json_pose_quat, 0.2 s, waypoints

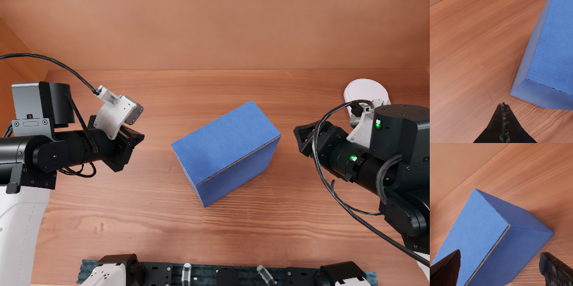R 273 -159 321, 69 36 -63, -18 -76 -62, 66. L 278 197 310, 53 -40 -75, -60 -80 1, 0. Camera 49 6 752, 44 5 -90, 3 -100 -4
{"right": {"position": [0.273, -0.159, 0.321], "rotation": [0.277, -0.881, 0.204, -0.325], "gripper": 0.066}, "left": {"position": [0.278, 0.197, 0.310], "rotation": [0.115, 0.887, -0.295, 0.336], "gripper": 0.000}}

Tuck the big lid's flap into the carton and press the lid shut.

{"right": {"position": [0.272, -0.158, 0.319], "rotation": [0.277, -0.883, 0.205, -0.320]}, "left": {"position": [0.278, 0.198, 0.310]}}
